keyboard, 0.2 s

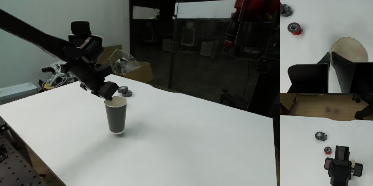R -120 281 547, 47 82 33, 69 -10 -72, 5. Camera 432, 0 43 90, 100 -1 0

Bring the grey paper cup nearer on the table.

> x1
